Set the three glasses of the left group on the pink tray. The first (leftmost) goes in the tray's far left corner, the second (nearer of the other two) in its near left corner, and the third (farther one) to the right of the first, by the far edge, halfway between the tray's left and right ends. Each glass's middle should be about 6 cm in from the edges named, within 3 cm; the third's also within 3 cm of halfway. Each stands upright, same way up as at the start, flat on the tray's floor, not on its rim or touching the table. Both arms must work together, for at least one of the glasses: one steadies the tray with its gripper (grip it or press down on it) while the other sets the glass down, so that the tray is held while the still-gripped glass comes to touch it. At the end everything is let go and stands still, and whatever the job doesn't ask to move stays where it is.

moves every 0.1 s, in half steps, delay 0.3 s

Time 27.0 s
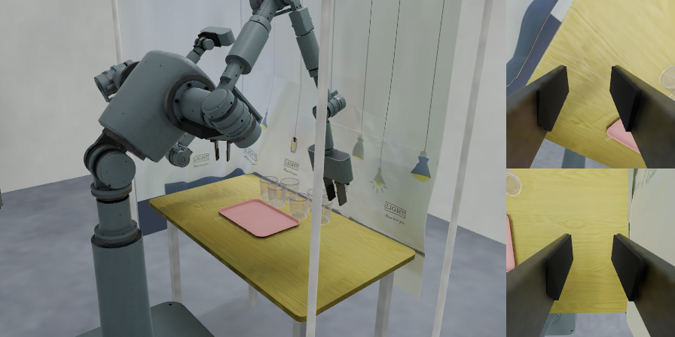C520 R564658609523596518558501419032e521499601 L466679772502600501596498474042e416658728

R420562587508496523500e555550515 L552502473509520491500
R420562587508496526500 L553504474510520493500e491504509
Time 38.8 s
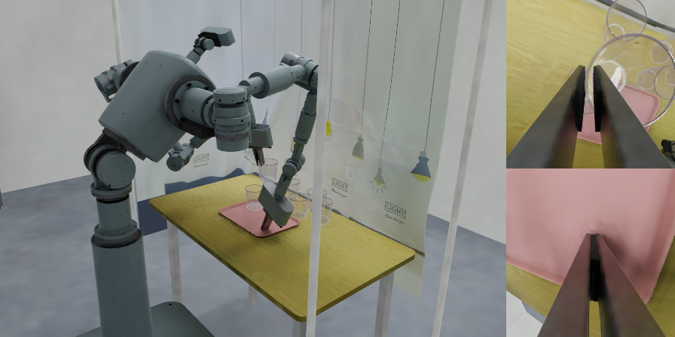C520 R509714669474590535553544427000e546559624 L502667726520595523586494449008e426655718

L400532440499472502493e434536458
L412558444498474499493e415540463
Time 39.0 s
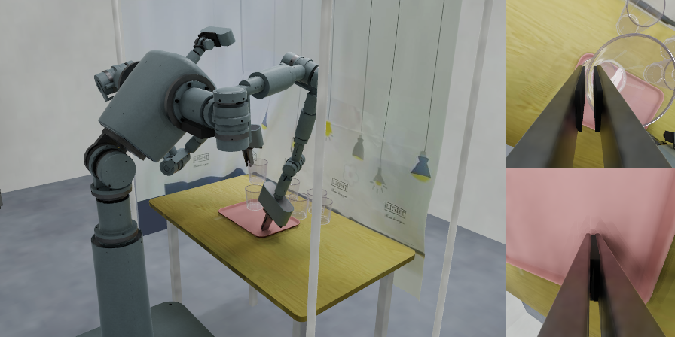C520 R509714669474590535553544427000e546559624 L493667721518595525590494457008e423657714

L441592465500478500493
L471614479499480502493
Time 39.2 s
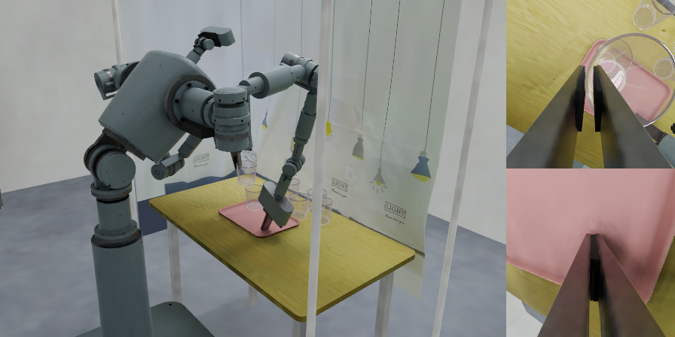C520 R509714669474590535553544427000e546559624 L482668714516595526594494467008e417661708

L483600493500486503493
L491578499500494503493
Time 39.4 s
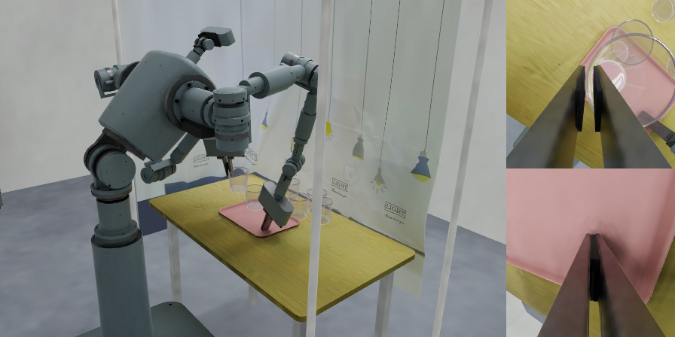C520 R509714669474590535553544427000e546559624 L473678708514595527597492478008e406666704

L494552501
R499502502 L497534500e473506486
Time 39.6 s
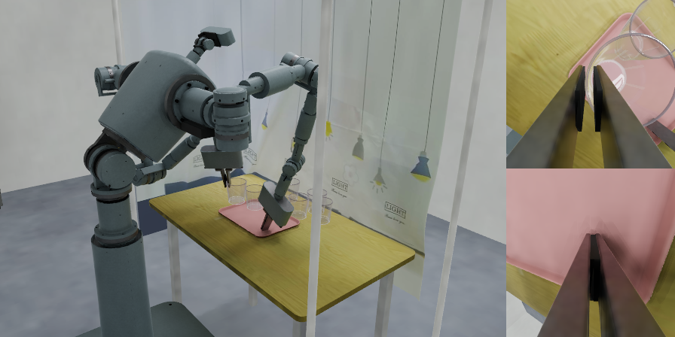C520 R509714669474590535553544427000e546559624 L471689707511595528598493483008e398669703

L500520500e483502483
L498512499
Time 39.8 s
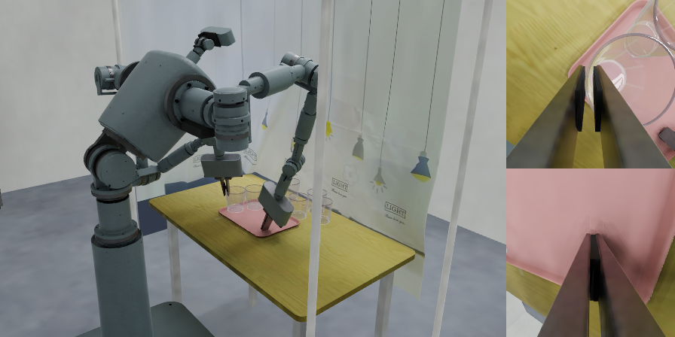C520 R509714669474590535553544427000e546559624 L471695707511595528599494484008e394670703

R504510501 L500504500
R504510501
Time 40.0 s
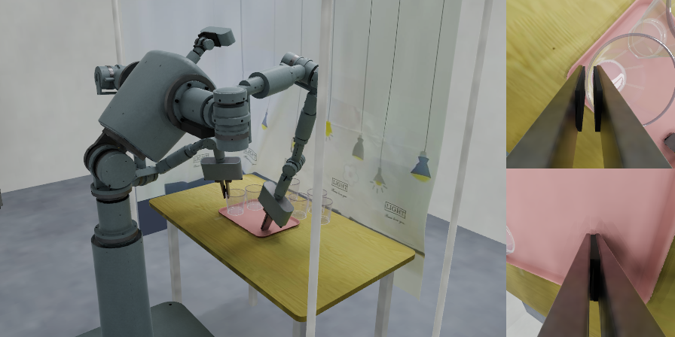C520 R509713669474590535553544427000e546558624 L471697708511595529599494485008e392670702

R498504499
hold
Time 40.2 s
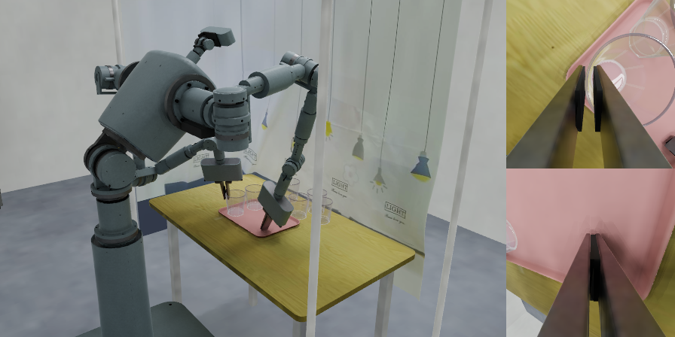C520 R509713670474590536553544427000e546558624 L471697708511595529599493485008e392670701

hold
R500500500
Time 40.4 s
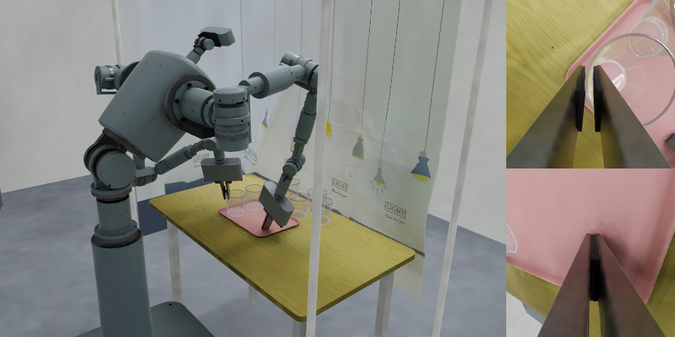C520 R510714670475590536553544427000e546559624 L471697708511595529599493485008e392670701

hold
L499500502500500500523
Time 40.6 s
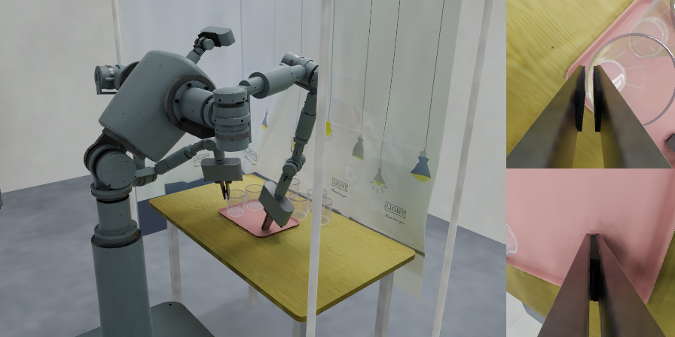C520 R510714670475590536553544427000e546559624 L471697708511595529599493485008e392670701

L500500500500500500523
R498498499 L500500500500500500513
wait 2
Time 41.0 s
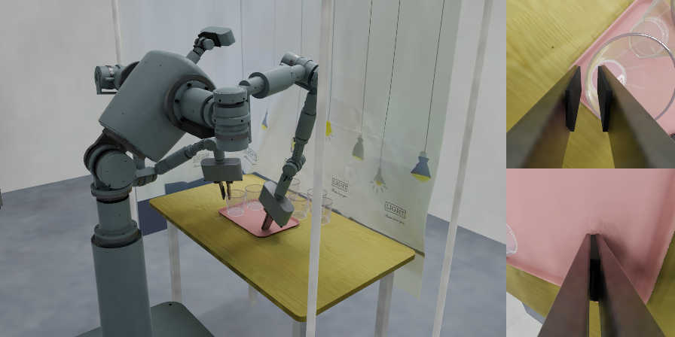C520 R510714670475590536553544427000e546559624 L471698708511595529599493485030e392670701

hold
L498478496
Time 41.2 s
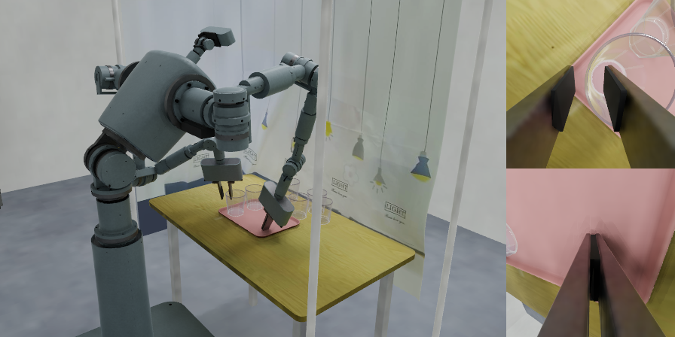C520 R510714670475590536553544427000e546559624 L471698708511595529599493485030e392670701

L497456493
R500502500 L518440503501502498500
L533432512501504498500
L567456536502512497508
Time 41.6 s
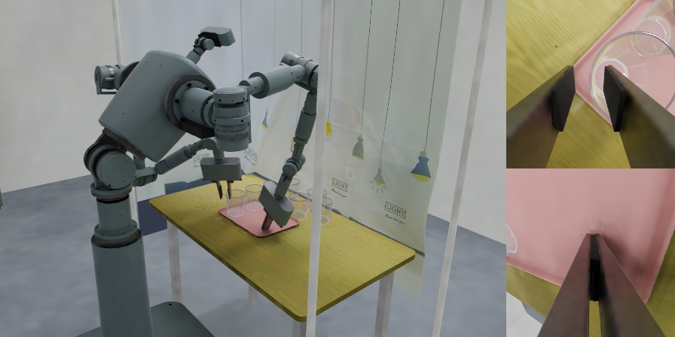C520 R510714670475590536553544427000e546559624 L470695707510595528599494485030e393670701

L595486556505520496508
L600498567508524496500
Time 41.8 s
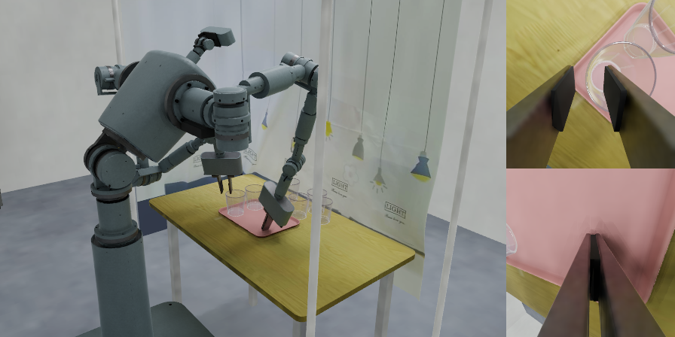C520 R510714670475590536553544427000e546559624 L472689708510595529598494484030e398668701

R500498500 L598500569508526496500
L597500570508528496500
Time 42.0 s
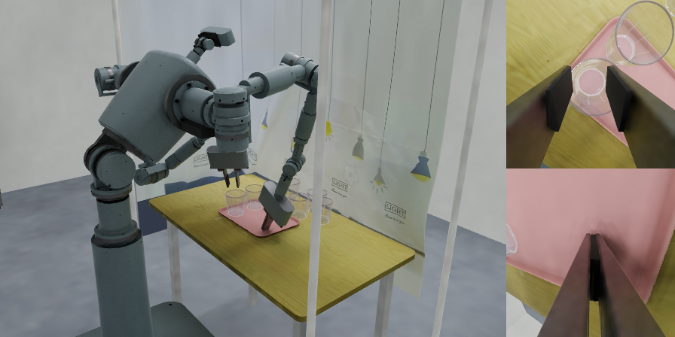C520 R510714670475590536553544427000e546559624 L483685713514595529597493476038e406666705

L598500569509530494500
L597500568510528497500
